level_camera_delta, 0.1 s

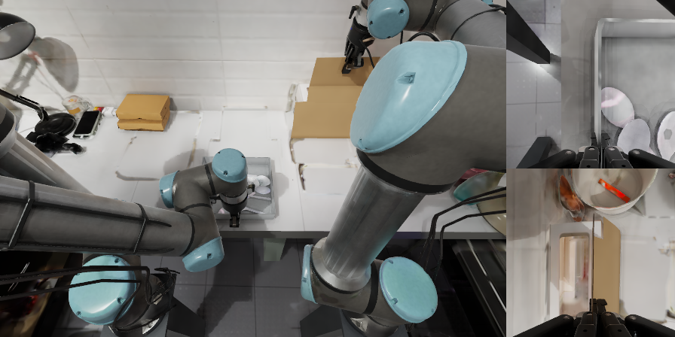R 308 444 748, 0 97 24, 1 24 -97, 3. L -49 726 360, 0 100 10, 0 -10 100, 4. Camera 750, 1 80 61, 100 -1 0

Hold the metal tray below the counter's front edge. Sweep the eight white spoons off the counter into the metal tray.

R501497499500500500541 L500498500500500500524
